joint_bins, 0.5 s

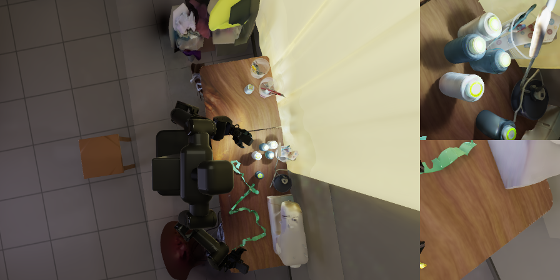R joints 22 -10 -47 -116 9 63 48, 268 -568 113, 62 -10 -78, -27 -96 -9, 68. L joints 34 21 -10 -155 -19 74 -34, 289 162 174, 55 -35 -76, -57 -82 -3, 68. Camera 54 132 1994, 0 2 -100, 100 0 0

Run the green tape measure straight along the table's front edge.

115 137 123 115 133 175 94 126 112 135 81 139 119 144 143 126
